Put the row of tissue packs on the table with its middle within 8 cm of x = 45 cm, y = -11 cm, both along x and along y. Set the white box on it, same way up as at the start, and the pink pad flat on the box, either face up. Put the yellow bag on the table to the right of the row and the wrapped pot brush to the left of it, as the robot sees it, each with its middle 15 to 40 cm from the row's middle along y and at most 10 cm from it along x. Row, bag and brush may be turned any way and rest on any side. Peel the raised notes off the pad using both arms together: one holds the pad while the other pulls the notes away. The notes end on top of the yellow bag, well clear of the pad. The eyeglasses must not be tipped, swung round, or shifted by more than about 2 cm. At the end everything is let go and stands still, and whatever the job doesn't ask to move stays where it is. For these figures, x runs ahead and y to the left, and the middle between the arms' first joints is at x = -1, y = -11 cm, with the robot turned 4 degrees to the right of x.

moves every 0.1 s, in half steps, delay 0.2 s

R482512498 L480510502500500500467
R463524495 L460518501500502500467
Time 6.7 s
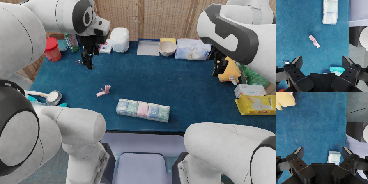C555 R572640371501600502491502400085e559556252 L447643383497600496486496401085e435555268

R440540490500502500500 L435532502500502500468
R419554487 L412544501500504500484
R410562484500506503500 L402552499
R409564482500506503500 L402556499
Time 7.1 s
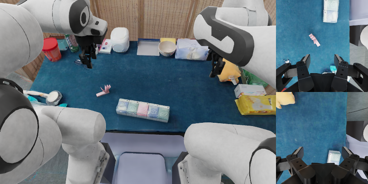C555 R570641371501600502492502400085e559556252 L444643383498600497486496401052e434555268

R412562482500506503500 L405558499500506503500
R412560482500506503500 L406558500500506503500
R413562484500506503500 L406558500499506501500
R412562485499506501500 L407558498499506501500
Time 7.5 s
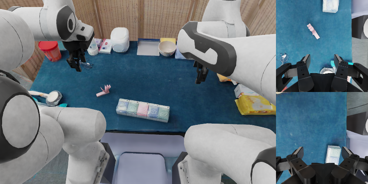C555 R556650369501600501491501400085e559556252 L429649384499600498485498401052e434555269

R412566485499506501500 L405558499497506503500
R410568486497506503500 L405558499497506503500
R410570486497506503500 L407558498497506503500
R411570488496506504500 L407558498497506503500
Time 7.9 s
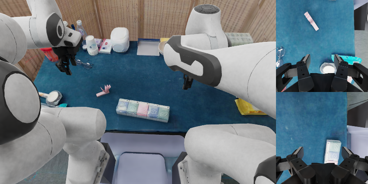C555 R544657367502600503489503401085e559556253 L416655384500600499483499401052e434553273

R411570488494506503500 L407558498497506503500
R410570486494506503500 L405558499497506503500
R409570485494506503500 L404556500497506503500
R409570485494506503500 L402556502496506501500
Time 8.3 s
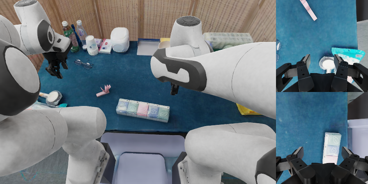C555 R533664366502600503488503401085e559554258 L404662384500600500482500402052e433551279

R410570484494506503500 L401552503494506503500
R407570483494508503500 L398552503494506503500
R406570485493508504500 L396552504496504504500
R403568485493506504500 L396554504496504504500
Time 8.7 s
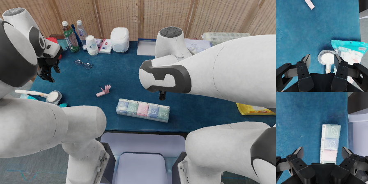C555 R521672364502600503486503401085e557551266 L392668384501600501480501402052e431549286

R407572486491506505500 L399554504494504503500
R413576487491506505500 L401554503496506501500
R428578489493506504500 L403554506494504500500
R444578491493506504500 L403556506497504500500
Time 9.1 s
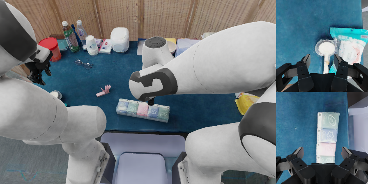C555 R510680362502600503485503401085e554549276 L378674384500600501479501402052e428548297

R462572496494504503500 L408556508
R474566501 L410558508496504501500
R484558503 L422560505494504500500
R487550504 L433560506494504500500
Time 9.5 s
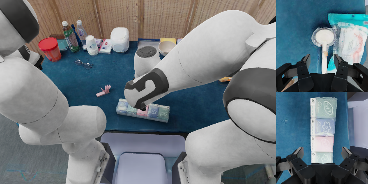C555 R503689360500600502483502401085e551548288 L365680384500600502477502403052e425549309

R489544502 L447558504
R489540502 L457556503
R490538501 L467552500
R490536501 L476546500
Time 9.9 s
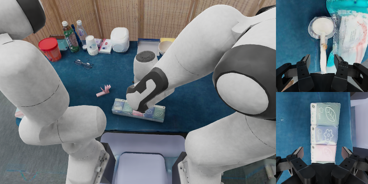C555 R502695360500600501483501402085e549549297 L357686385501600501476501403052e423551321

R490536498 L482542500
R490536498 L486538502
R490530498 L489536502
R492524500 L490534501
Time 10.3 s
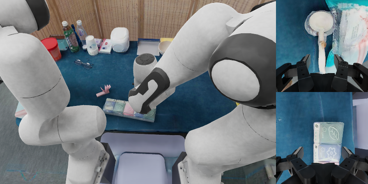C555 R502698361501600502483502402085e549549301 L354692385500600500476500403052e422553328

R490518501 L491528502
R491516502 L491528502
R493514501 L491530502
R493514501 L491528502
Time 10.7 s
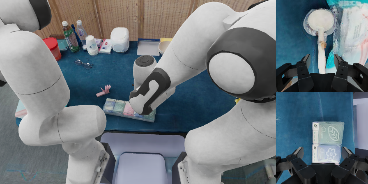C555 R502700360500600501483501402085e549550304 L354694385500600500475500403052e422554331

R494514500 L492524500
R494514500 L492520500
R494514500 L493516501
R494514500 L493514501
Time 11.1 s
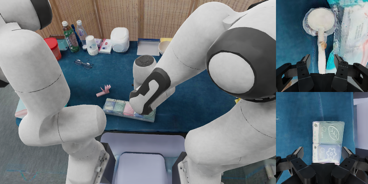C555 R502700360500600501483501402085e549550304 L354696385500600500475500403052e421555333

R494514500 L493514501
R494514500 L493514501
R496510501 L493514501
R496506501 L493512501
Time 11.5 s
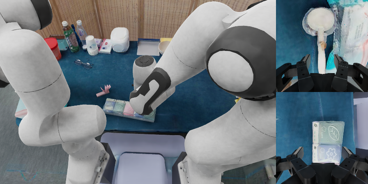C555 R501701360500600501482501402085e549550305 L354697385500600500475500403052e421555333

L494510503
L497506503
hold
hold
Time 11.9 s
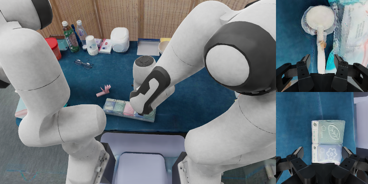C555 R501702360500600500482500402085e549551307 L353698385500600499475499403052e421556335

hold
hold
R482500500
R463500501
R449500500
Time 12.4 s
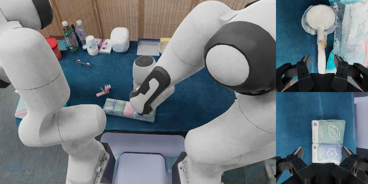C555 R501702361500600500482500402085e549551308 L353698385500600499475499403052e420556335

R439502498
R442504495
R449506494
R459504493
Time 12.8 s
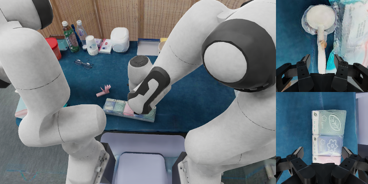C555 R495701362499600502482502402085e548551310 L353698385500600499475499403052e420556335

R468504494496502496500
R475502496496502496500
R478502496
R486502496
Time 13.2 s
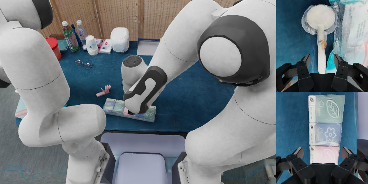C555 R488702361498600501481501402085e547553314 L353698385500600499475499403052e420556335

R487502498
R487502498
R492502497
R489502497
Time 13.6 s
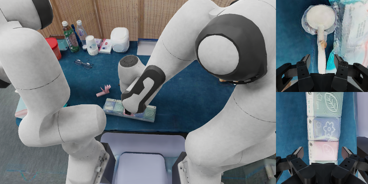C555 R485702361498600501481500402085e546553315 L353698385500600499475499403052e420556335

R487502498
R490502498
R496502498
hold
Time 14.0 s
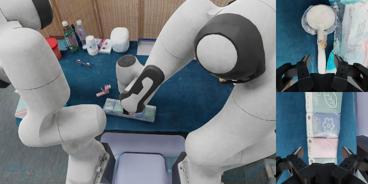C555 R483702361498600501480500402085e546554316 L353698385500600499475499403052e420556335

R503502497
R503502497
R503502497
R503502497
R503502497
R503502497
hold
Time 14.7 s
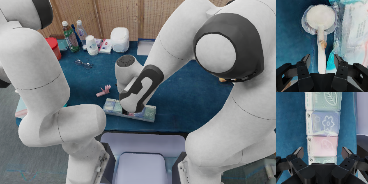C555 R482702361498600500480500402085e546554317 L353698385500600499475499403052e420556335

hold
hold
hold
hold
